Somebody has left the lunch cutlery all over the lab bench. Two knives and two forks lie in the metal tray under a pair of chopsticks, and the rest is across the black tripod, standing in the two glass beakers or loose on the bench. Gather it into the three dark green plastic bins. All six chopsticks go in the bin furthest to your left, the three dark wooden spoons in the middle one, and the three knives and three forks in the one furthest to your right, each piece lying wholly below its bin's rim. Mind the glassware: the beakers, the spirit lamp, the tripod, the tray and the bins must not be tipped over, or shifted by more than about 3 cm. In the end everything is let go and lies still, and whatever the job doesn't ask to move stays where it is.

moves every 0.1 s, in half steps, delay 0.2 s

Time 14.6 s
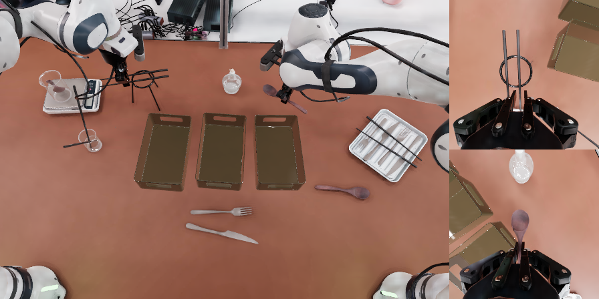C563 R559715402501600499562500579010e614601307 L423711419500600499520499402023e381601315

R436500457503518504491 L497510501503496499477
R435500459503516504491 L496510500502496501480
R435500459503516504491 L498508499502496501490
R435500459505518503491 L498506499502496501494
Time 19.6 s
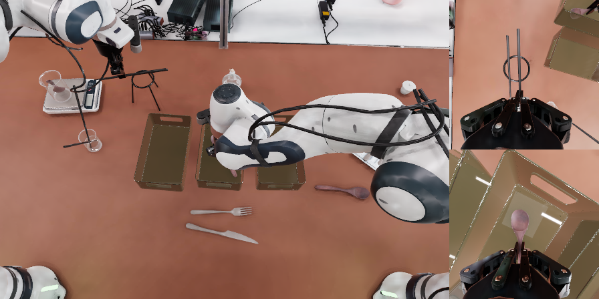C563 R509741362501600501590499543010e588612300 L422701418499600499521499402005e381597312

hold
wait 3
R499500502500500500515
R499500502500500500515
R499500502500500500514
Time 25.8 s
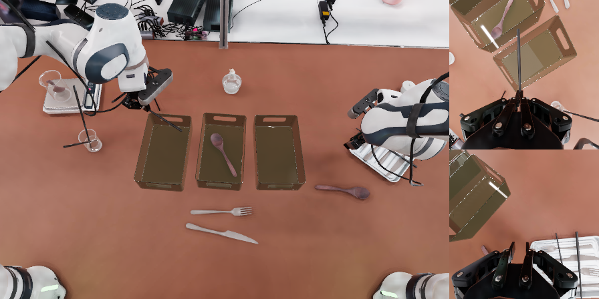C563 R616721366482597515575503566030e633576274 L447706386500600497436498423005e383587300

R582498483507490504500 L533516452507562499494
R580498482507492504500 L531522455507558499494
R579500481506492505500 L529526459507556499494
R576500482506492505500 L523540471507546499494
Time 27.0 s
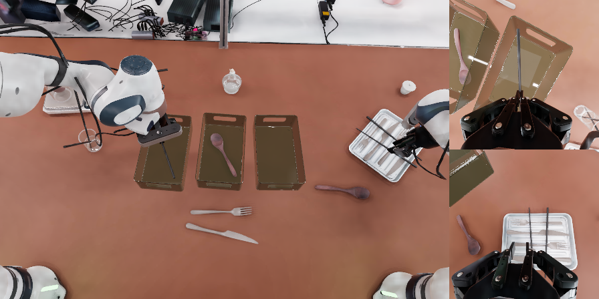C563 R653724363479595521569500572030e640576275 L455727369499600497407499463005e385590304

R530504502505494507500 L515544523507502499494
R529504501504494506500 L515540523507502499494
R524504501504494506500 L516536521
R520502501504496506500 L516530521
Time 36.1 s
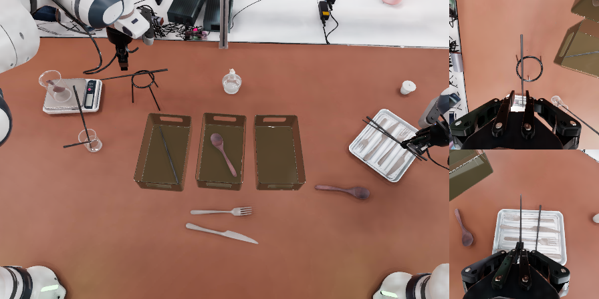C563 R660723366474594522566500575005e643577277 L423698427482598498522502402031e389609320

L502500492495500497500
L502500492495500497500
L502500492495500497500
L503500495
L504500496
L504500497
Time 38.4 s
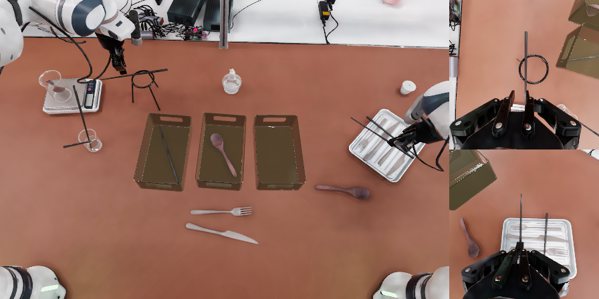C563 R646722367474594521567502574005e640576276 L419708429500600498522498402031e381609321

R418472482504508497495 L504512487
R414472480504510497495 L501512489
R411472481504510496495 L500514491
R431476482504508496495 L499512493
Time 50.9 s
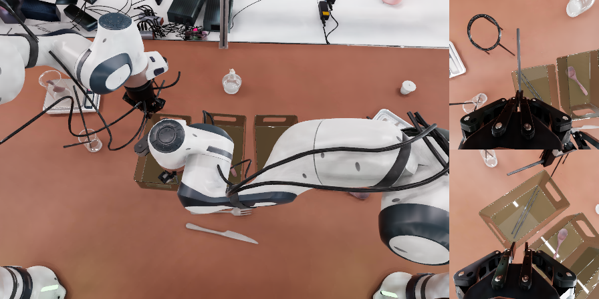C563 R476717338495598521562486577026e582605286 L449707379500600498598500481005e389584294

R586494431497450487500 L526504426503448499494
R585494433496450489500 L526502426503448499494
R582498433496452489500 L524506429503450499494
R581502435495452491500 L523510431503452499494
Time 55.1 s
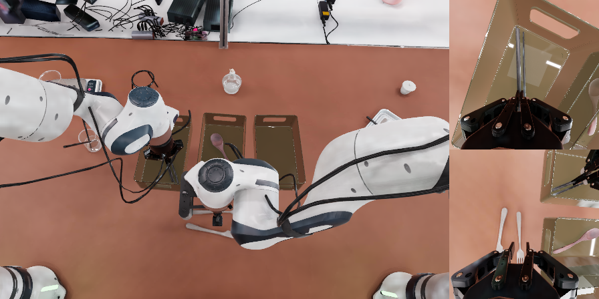C563 R504728313501599511501489599032e596592283 L459739357500600499594500535005e399590298

hold
hold
hold
hold
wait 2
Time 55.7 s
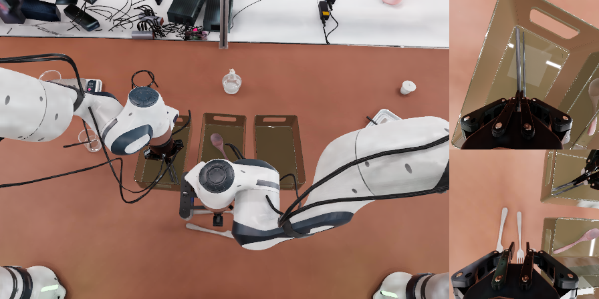C563 R504728313500599511501489599032e596592283 L459739357500600499594500535005e399590298

hold
hold
L500500500500500500514
L500500500500500500514
L500500500500500500514
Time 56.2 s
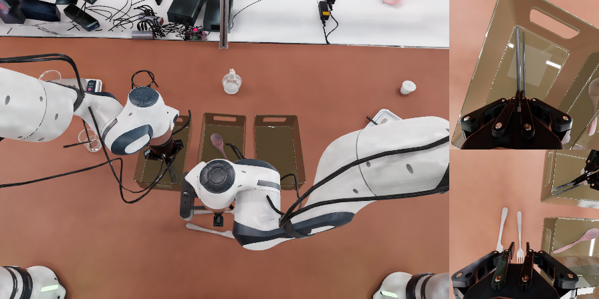C563 R504728313500599511500489599032e596591283 L459739357500600499594500535006e399590298

L500500500500500500505
hold
hold
hold
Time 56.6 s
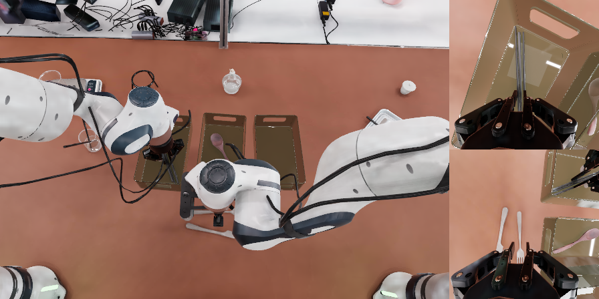C563 R504728313500599511500489599032e596591283 L459739357500600499594500535020e399590298

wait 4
R507516499499498502500 L500476500
R513532497 L500452500
R514546498501498503500 L501428498
R513554500499498502500 L497410492
R508554502 L491400487
R501550503 L486398484497500501500
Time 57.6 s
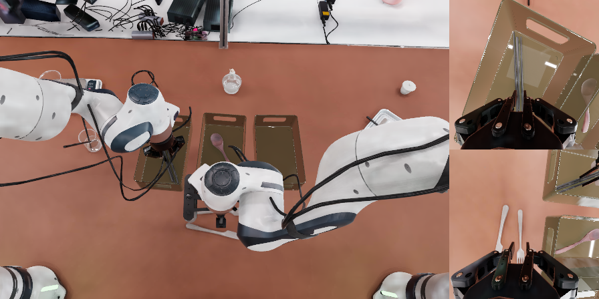C563 R506732313499599511498489599032e596592284 L461733359501600502594499535020e398588295

R496542504 L470404488501502503500
R493536505 L456414489503502504500
R491532505 L435434492505504507500
R488528505 L417450492509506509500
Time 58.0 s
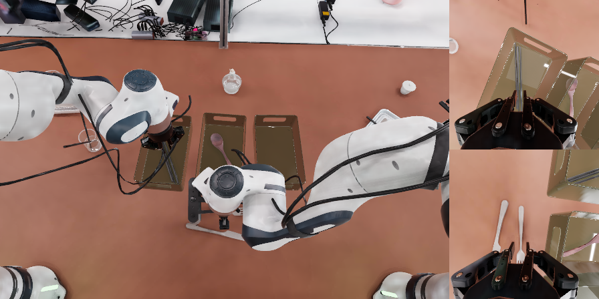C563 R508737313498599510497490599032e595594286 L460720361500600505593498536020e394583289

R488526505 L403464497512508512500
R488526505 L399470501515508514500
R487524505 L400474504518508513500
R487522505 L405476507520506510500
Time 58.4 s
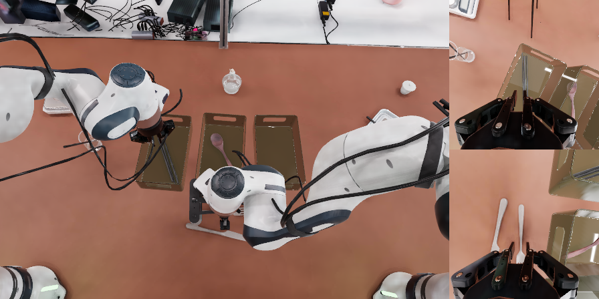C563 R508739313498599510497490599032e594595287 L450715364495599511594501534020e391580283

R486520506 L408476506520506510505
R486520506 L408476506520506510505
R486518506502504501469 L408476506520504510505
R486516506502504501469 L408476506520504510500
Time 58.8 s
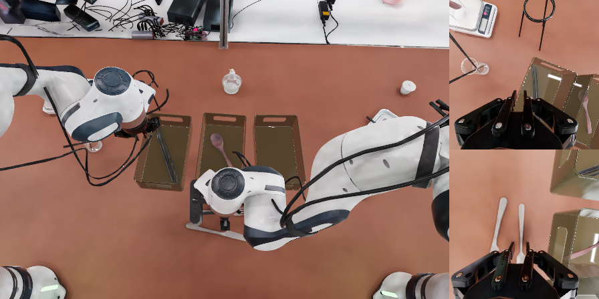C563 R508740313498599510497490599032e594595287 L438712368490597521595503531025e387577279

R486516506502504501472 L408476506520504510500
R486514506503504499482 L410476507520504510500
R487514505503504499491 L410476507520504510500
R487514505 L412476506520504510500
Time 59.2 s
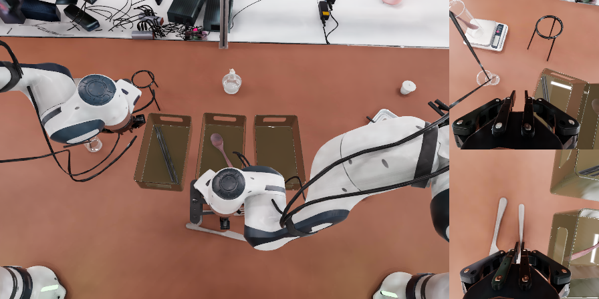C563 R508740313498599510497490599000e594596287 L426710372485594532596506529026e383576276

R488514505 L412476506520504510500
R488514507 L412476506520504510500
R496484507502506496500 L414476507520504510505
R504460506501506494500 L420476505518502509505
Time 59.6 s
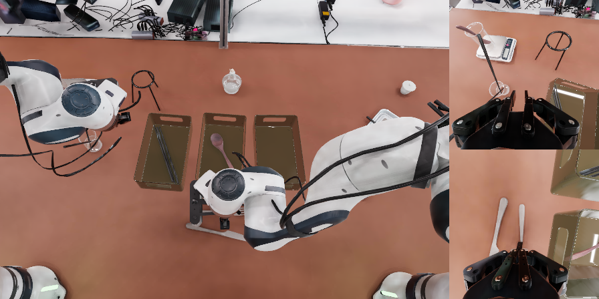C563 R508740313498599510497490599000e594595287 L415708376480589542596509527026e380575273

R505452507502506492500 L438480498513502504500
R504440504501506494500 L446482496512502504500
R502438501 L451484496511502505500
R501442498 L453484495511500505500
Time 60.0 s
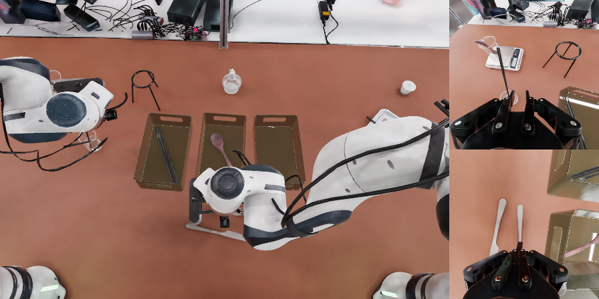C563 R508736314499599512498488599000e595593286 L405706379477584549596511526031e378574271

R504450497 L458486495509500504500
R504464496 L466488492505500503500
R507478495 L469488491505500503500
R508490493 L470488492
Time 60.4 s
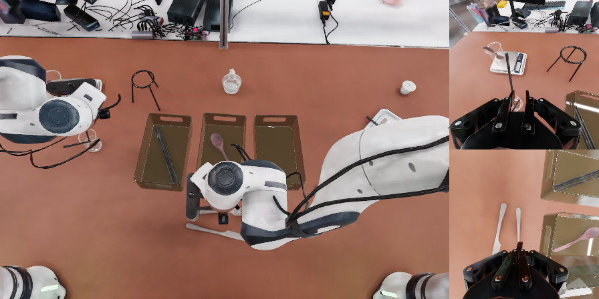C563 R507728314499599513498487599000e598590283 L400705380475581553596512525031e377574270

R508496493 L470488492506500501500
R508498493 L471488490
R508498493 L471488490505500503500
R505496494 L471488490
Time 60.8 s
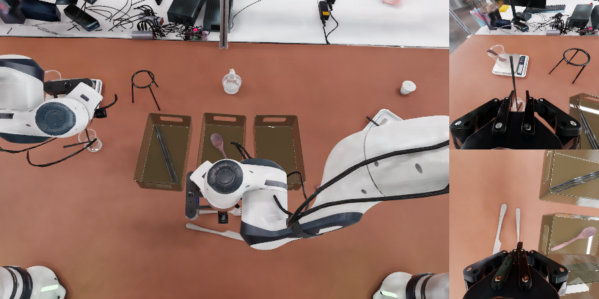C563 R507727314499599512498488599000e598590282 L397704381475579556596513525031e376574270

R502496496 L477490488
R500496500 L480490486
L485492486
L487492485
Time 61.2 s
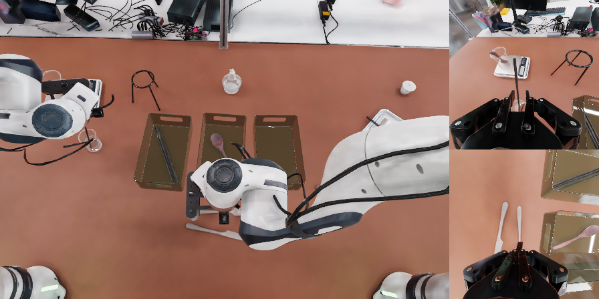C563 R508727313501599511499489599000e598589282 L395704382474578557596514525031e376574270

L487492485
L487492485
L487492485
L488492488
L494494490
L498496495
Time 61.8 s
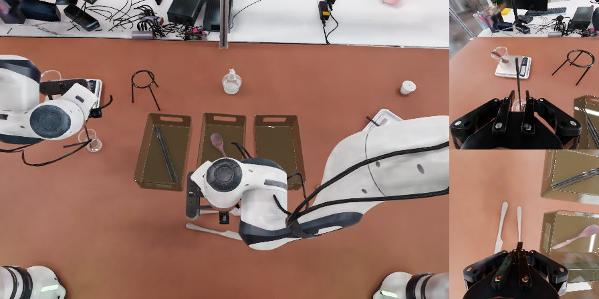C563 R508727314501599511499489599000e598589282 L394703381474578557596514526031e376573268

hold
hold
L504502502
L504502502
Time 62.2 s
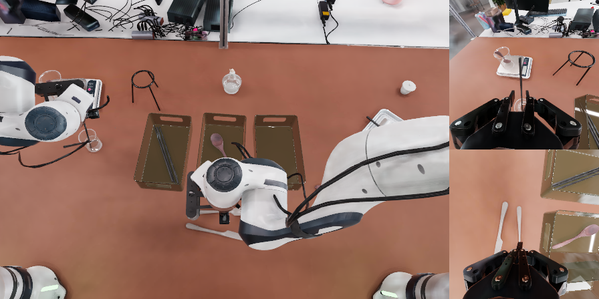C563 R508727314501599511499489599000e599589282 L393702380474578557596513526031e375573267

L504502502
L504502502
L504502502
L504502502
L504502502
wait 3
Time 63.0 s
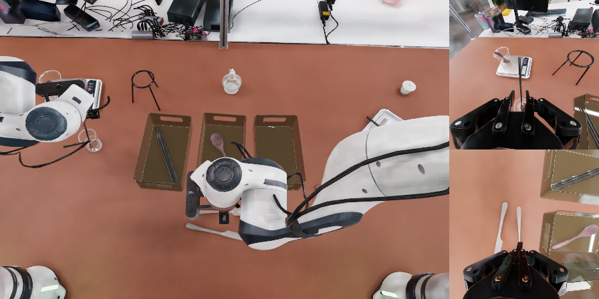C563 R508727314501599511499489599000e599589282 L394702380474578557596513526031e375573267

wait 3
R498502499499500502526
R498502499499500502526
R498502499499500502523
R498502499499500502514
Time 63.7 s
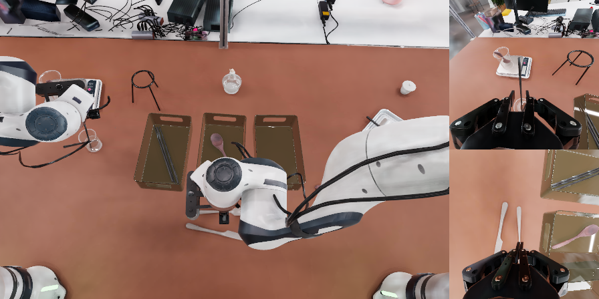C563 R508727314501599511499489599013e599589282 L394702380474578557596513526031e375573267

R498502499499500502505
hold
hold
hold
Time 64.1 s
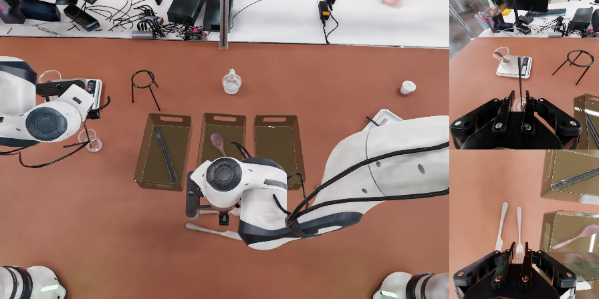C563 R508727313501599511499489599027e599589282 L394703380474578557596513526031e375573267

hold
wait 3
R496506500
R492510498
R488514496
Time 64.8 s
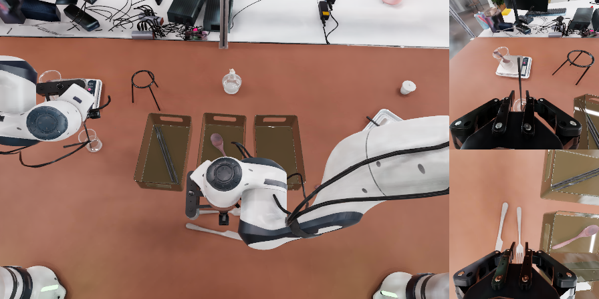C563 R508727314500599511499489599027e598589282 L394703380474578557596513526031e375573267

R484516496501498503500
R481518497
R479518498
R478518500
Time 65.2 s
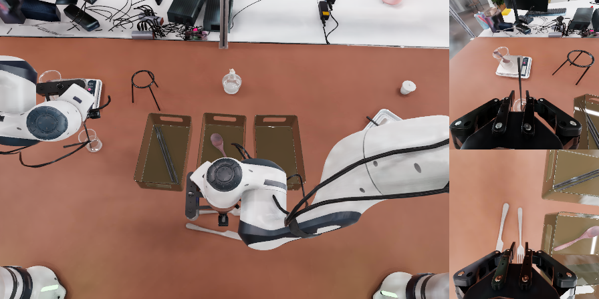C563 R507728313499600510499490600027e598590283 L394703380474578557596513526031e375573267

R479516503
R481516506
R485520508
R486522511
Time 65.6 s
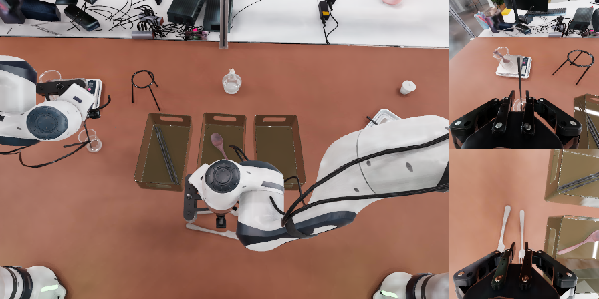C563 R505730311499600508498492600027e596592284 L394703380474578557596513526031e375573267

R488524512506502501500
R488526512506502501500
R489526513506502501500
R489524513507502499500
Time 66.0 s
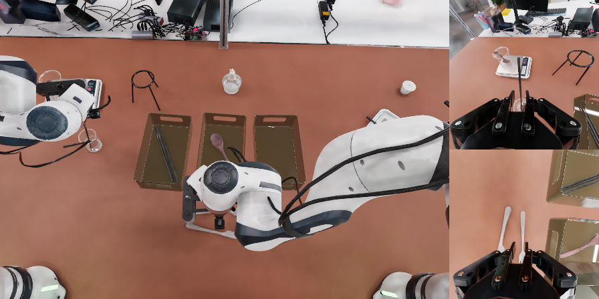C563 R504733311498600508498492600027e595593285 L394703380474578557596513526031e375573267

R491524513507502499500
R491524513507502499500
R491524513507502499500
R492522512507502499500
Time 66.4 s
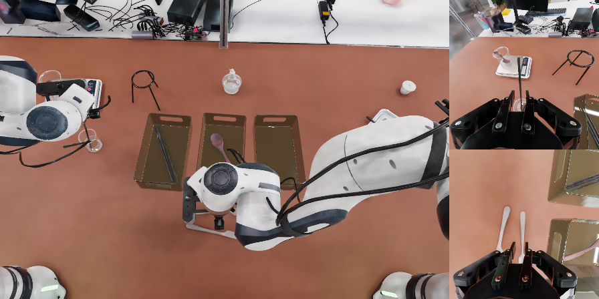C563 R504736312498600508498492600027e594595286 L394703380474578557596513526031e375573267

R492522512507502499500
R492522512507502499500
R492522512507502499500
R494522513507502499500
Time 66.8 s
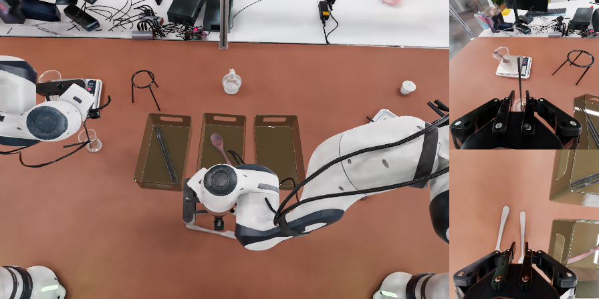C563 R504738312498600508498492600027e593596287 L394703380474578557596513526031e375573267

R494520513507502499500
R494520513507502499500
R494520513507502499500
R492522512507502499500
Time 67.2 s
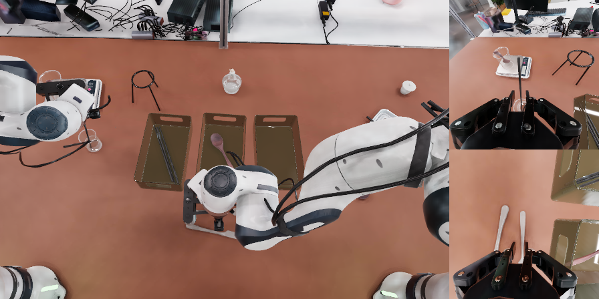C563 R504740312498600507498492600027e592598288 L394703380474578557596513526031e375573267

R492522512509502500500
R492522512509502500500
R495524511507502499500
R500500500500500500500
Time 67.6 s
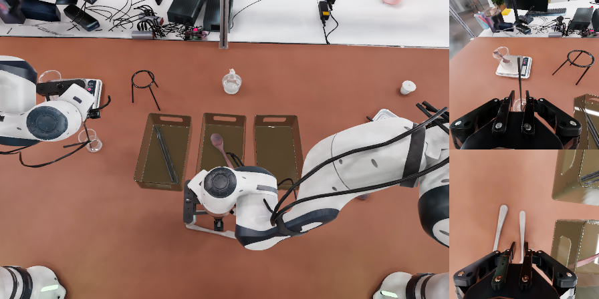C563 R503742312497600508498492600027e591598288 L394703380474578557596513526031e375573267

hold
hold
hold
hold
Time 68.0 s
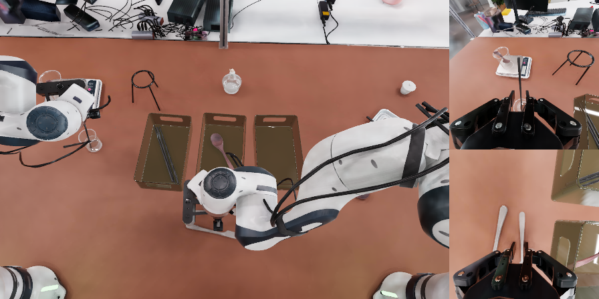C563 R503742312497600508498492600027e591598288 L394703380474578557596513526031e375573267

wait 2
R501506498
R500508500
R500508500500500500474
R500506500500500500474
R500508500500500500477
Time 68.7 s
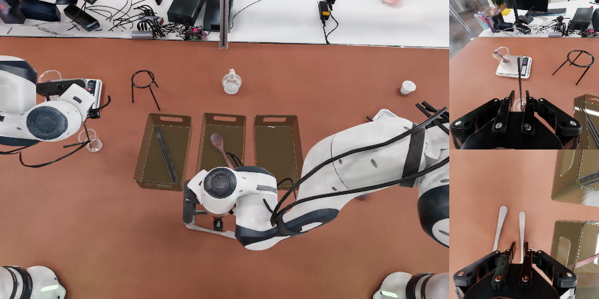C563 R503742312497600508498492600023e591599289 L394703380474578557596513526031e375573267

R502506501500500500487
R501506503500500500493
R501506503500500500493
R501506503500500500493
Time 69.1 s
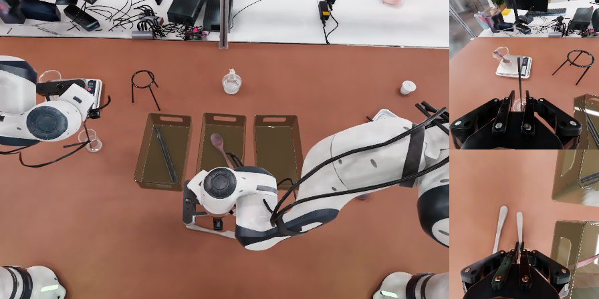C563 R503742312497600508498492600008e591598289 L394703380474578557596513526031e375573267

R501506503
R501506503
R501506503
R501506503
R505474503501500498493
R509442500500500496493
R506412501
R504384502504500497493
R505398503
R509424500
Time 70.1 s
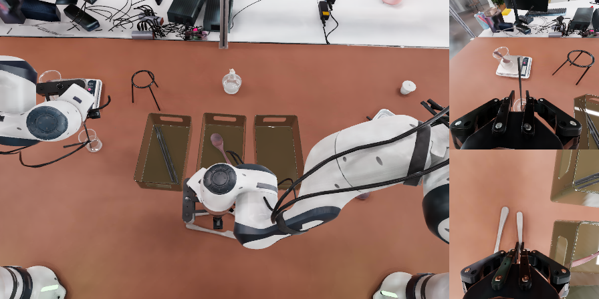C563 R502736312497600506498494600008e593597288 L394703380474578557596514526031e375573267

R516456495
R520476492
R520482492
R519480494
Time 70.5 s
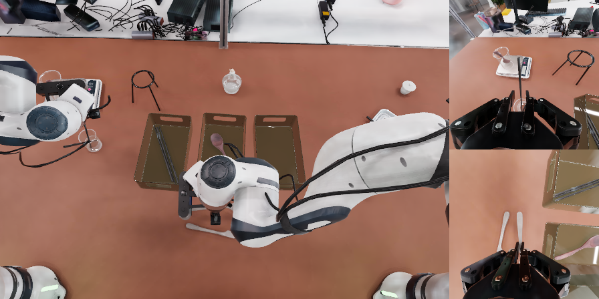C563 R501729313496600508498492600008e596593286 L394703380474578557596514526031e375573267

R516478495
R515478496
R515478496
R515478496
R515478496
R514478494
R513478495
R512482495
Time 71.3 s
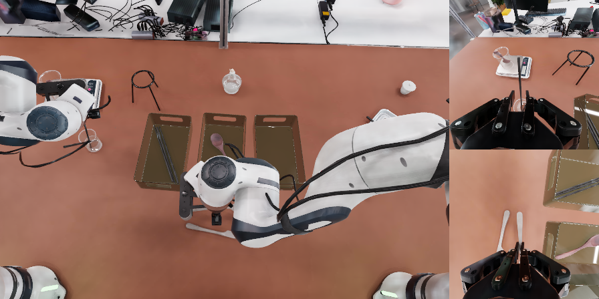C563 R502729313497600508498492600008e596593285 L394703380474578557596514526031e375573267

R511486496
R508490497
R508490497
R505490498
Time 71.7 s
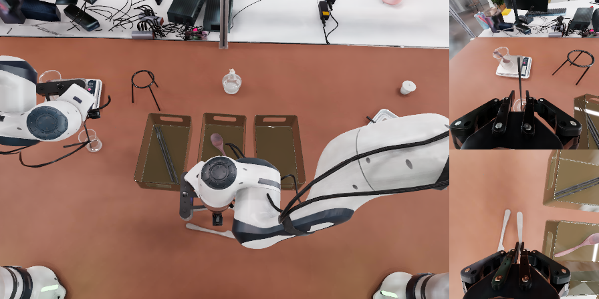C563 R503728312498600508498492600008e597592284 L394703380474578557596514526031e375573267

R505490498
R505490498
R505490498
R505490498
R505492498
R505494498
R503498499
R503500499
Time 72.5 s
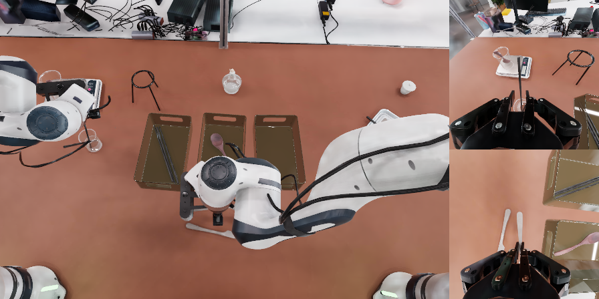C563 R503727312498600509498491600008e597591284 L394703380474578557596514526031e375573267

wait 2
R512484512499508502493 L494514508
R523468525499516502493 L489528517501498498500
R536452536499522502493 L488540525
R542444541499524502493 L486550533
